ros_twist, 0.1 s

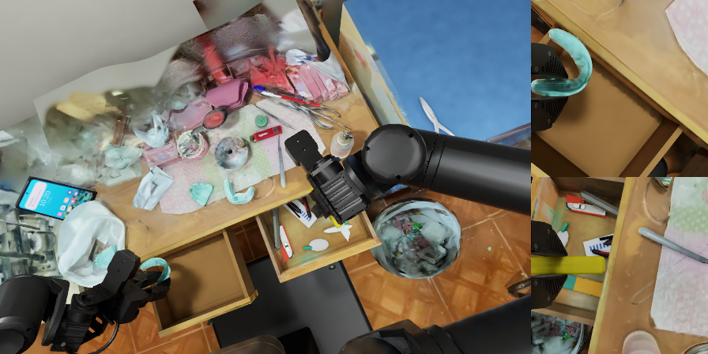R 214 -286 66, -5 8 -100, 20 -98 -9, 22. L 197 179 27, 7 -8 -99, -78 -63 -1, 22. Camera 178 -237 769, 22 9 -97, -36 -92 -16

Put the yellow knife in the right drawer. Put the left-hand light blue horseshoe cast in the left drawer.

right_twist: {linear: {x: -0.017, y: -0.009, z: -0.005}, angular: {x: -0.05, y: -0.10, z: 0.54}}
right_gripper: {position: 0.000}
left_twist: {linear: {x: -0.029, y: -0.003, z: -0.042}, angular: {x: 0.01, y: 0.04, z: 0.08}}
left_gripper: {position: 0.000}
